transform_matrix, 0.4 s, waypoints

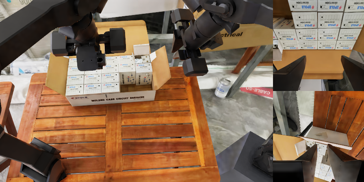R 291 -59 161, 24 32 -92, -95 -12 -29, 17. L 301 179 170, 34 1 -94, -2 100 0, 60. Camera -111 80 636, 51 -3 -86, -5 -100 1
right matrix: 0.197 -0.951 0.237 0.291 -0.941 -0.116 0.317 -0.059 -0.274 -0.285 -0.919 0.161; gripper: 0.017
left matrix: -0.940 -0.025 0.341 0.301 -0.023 1.000 0.009 0.179 -0.341 0.001 -0.940 0.170; gripper: 0.060

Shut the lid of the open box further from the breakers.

right matrix: 0.537 -0.724 0.433 0.268 -0.827 -0.350 0.440 -0.101 -0.168 -0.594 -0.787 0.127; gripper: 0.006
left matrix: -0.939 -0.027 0.343 0.302 -0.023 1.000 0.015 0.176 -0.343 0.006 -0.939 0.169; gripper: 0.061
